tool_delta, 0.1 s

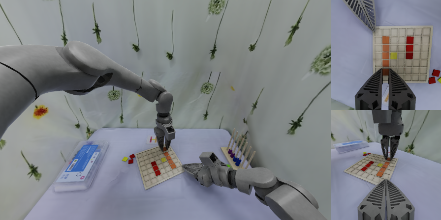R 93 569 392, -60 57 57, 68 0 73, 0. L -10 561 513, 0 100 0, -91 0 -41, 22. Base. Camera 590, 0 50 87, 100 1 0

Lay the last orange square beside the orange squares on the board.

R497501500500499501500 L500500503500500500497 B500500500
